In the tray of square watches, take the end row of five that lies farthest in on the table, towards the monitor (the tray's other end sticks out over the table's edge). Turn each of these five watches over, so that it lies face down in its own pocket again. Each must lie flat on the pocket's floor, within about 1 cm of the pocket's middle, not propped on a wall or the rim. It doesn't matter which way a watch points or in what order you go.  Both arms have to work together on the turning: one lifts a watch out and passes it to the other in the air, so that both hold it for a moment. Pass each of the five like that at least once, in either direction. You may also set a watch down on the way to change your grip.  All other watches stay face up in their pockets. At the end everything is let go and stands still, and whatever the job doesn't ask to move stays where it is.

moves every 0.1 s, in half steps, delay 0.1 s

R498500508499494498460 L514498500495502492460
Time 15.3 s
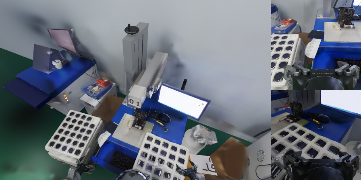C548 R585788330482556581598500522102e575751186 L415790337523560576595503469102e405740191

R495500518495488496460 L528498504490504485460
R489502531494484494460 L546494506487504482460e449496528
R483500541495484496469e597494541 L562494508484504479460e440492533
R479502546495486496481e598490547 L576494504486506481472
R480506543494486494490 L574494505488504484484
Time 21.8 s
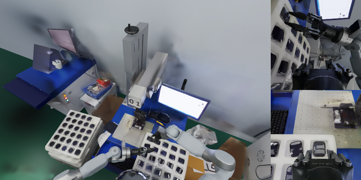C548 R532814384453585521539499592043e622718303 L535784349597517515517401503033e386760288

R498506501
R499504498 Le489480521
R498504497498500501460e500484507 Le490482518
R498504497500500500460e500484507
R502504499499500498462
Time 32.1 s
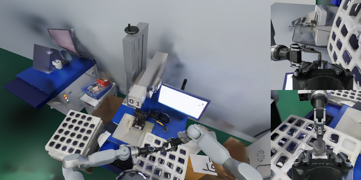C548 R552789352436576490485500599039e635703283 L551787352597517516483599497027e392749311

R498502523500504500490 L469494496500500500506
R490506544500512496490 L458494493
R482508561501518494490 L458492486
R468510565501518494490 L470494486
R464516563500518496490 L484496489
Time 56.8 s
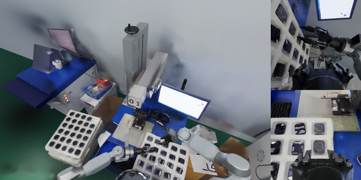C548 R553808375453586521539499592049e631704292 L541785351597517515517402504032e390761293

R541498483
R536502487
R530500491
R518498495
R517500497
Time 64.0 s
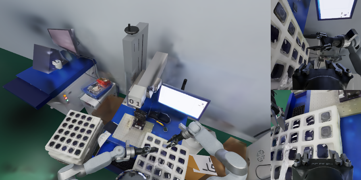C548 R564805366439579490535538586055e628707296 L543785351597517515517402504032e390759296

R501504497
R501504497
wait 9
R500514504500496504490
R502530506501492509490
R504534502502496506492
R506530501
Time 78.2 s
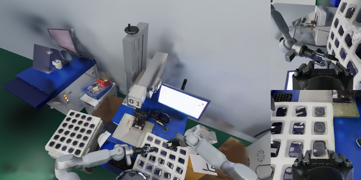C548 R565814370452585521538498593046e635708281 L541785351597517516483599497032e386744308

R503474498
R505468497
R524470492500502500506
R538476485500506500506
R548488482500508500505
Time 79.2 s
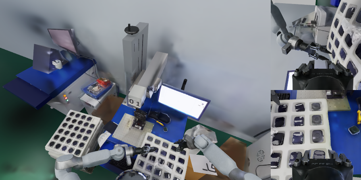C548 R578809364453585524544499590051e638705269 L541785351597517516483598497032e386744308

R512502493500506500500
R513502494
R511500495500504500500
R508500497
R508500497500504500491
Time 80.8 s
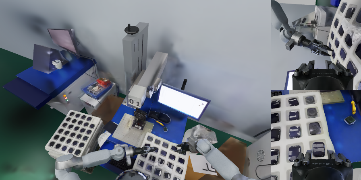C548 R583813362456585529554499584043e639706265 L541785351597517516483598497032e386744308

R504516502
R502510503
R501506502
R500504500498500501460
R502502499498500501460
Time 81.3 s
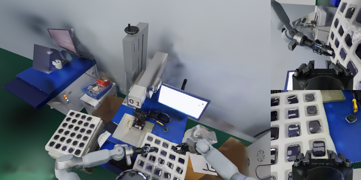C548 R583815363456585529554499584040e639707266 L541785351597517516483599497032e386744308

R502502499500500500462
R502502499500500500462
R502502499500500500462
R502490499
R502480499
R498466501
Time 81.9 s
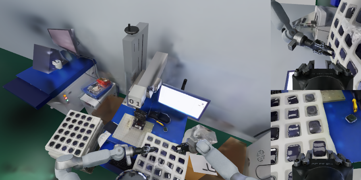C548 R583814362456585528554500584040e639706266 L541785351597517516483598497032e386744308

R498460504502498499490
R489448502502486503490
R480440498503478505490
R471436499503474505490
R459438495503472505490
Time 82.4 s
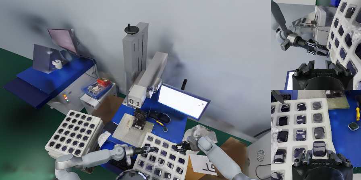C548 R580803360450584522542501591040e639705265 L541785351597517516483599497032e386744308

R446444494504468507490 L500498500
R440450488504464510490 L499498498
R437458486503464508490e494514528
R439466489504466507490e493516530
R458480493503480505490
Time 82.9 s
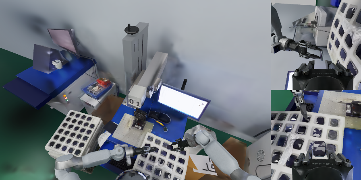C548 R565792356440580507513501599040e638706270 L541785351597517515483599497032e386744309

R464486492500482504490 L509502504
R460486490500478504490 L518504503
R461484494502480503490 L519504504
R472486496502482503490 L520504509
R477490498502484503490 L523506509
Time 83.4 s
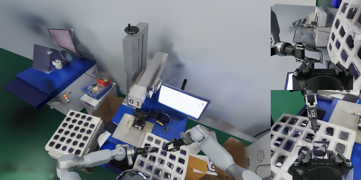C548 R557790353437578497496501600040e637707276 L545786351597517515483599497032e388746310

R481492500502486503490 L521504508
R486492500502488503490 L517504508
R492492503501494502490 L510502508
R495494503503496501490 L510502508
R495494503503494501490 L510504508
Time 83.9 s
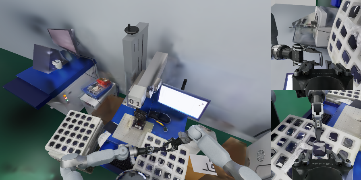C548 R554789352436577492488501599040e635708279 L549786351597517515483599497032e392748311

R491494501501494502490 L511502507
R492494503501494502490 L511502507
R495494503 L507502507
R498494504 L504500507500498500492
R498494504 L504500507500498500492
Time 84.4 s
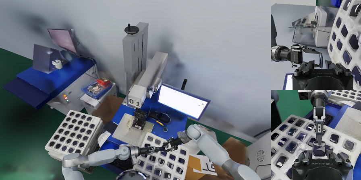C548 R552789352436576490484500599040e635708281 L551787352597517515483599496031e393749312

R499494503 L503500505500498500470
R499494503 L502500506501498502474
R499496503 L500500507500498500484
L500498504500498500490
L500498504500498500490
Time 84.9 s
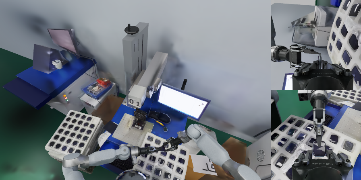C548 R552788352436576490484500599040e635708281 L551787352597518515483598496011e394749313

L500498504500498500490
hold
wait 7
R499500498500500500524
R499500498500500500524
R499500498500500500521 L500500500471494495490
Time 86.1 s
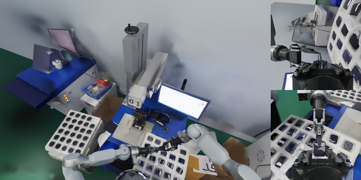C548 R552788352436576490484500599056e635708281 L551787353597517517483598496011e394750312

R500502500500500500507 L501502494439490489490
L503502489412488484490
L502500492397486482490
R502500499 L502498492394484482490e506538465
L501496494397482482490e509544459
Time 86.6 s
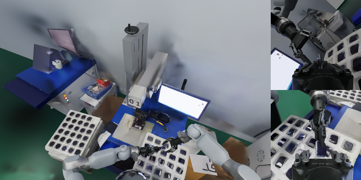C548 R552788352436576490484500599062e635708281 L551787353597518516500565424011e395754308

L501498497394482482490
L501496497394482482490
L500500500395480483490
R501500497e499488503 L501500497395480483490e521548451
Re499488503 L501500497394482482490e528554442
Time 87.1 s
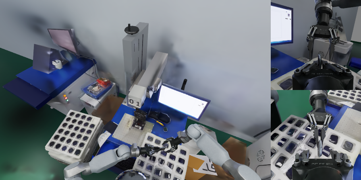C548 R552788352436576490484500599062e635708281 L552787352597519515521470407011e398764298

L500500500393480480490
L497502507395478483490
L499502503395480483490
L501500502399482483490
L498502501403482485490e514516477
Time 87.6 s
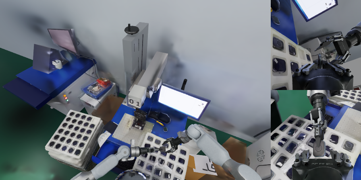C548 R552788352436576490484500599062e635706281 L552786352597517514520404480011e405774286

L498504501446490494490e498500497
L499506506488496500490
L500500504
L500502504
L500502504
L500502504
hold
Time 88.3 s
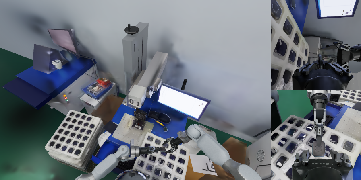C548 R552788352436576490484500599062e635706281 L552786352597517514517402504011e407776284

hold
hold
hold
R502502499500500500492
R502504499500500500492
R502504499500500500460 Le485488517
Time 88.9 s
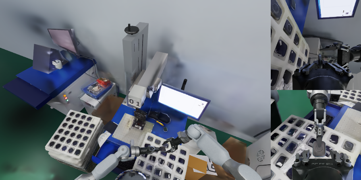C548 R552788352436576490484499599056e635706281 L552786352597517514517402504011e407776284

R502504499500500500460 Le485488517
R502504499500500500460
R503504498499500498461
R503502498499500498461
R502502499499500498461
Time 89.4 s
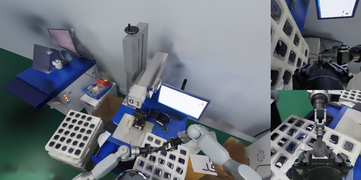C548 R552788352436576490484499599040e635706281 L552786352597517515517402504011e405774286

L497500499500500500523
L497498499500500500523
R511502503 L482496497500500500519e469478515
R518502505500504500490 L471492495500500500506e455468514
R536508513499512498490 L457494496
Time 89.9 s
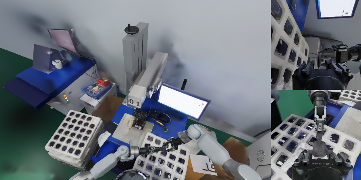C548 R554789352437577490485500599040e635706280 L548786352597518515517402504032e401772287

R548514517500520496490 L459490491
R560520521500522496490 L470492493
R563524522500520496490 L483494492e471476511
R556522521500518496490 L492496491e476474518
R553528521501518494490 L494500499
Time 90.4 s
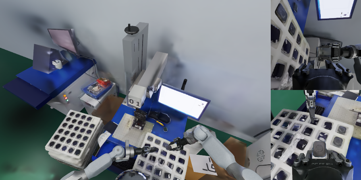C548 R568793357439579500501501600040e637706275 L541785351597518515517402504032e393766288

R554534523500520493490
R550534516498520494490
R537532514500520496490 Le491484515
R528532511500518496490 Le488482519
R521528508500516496490
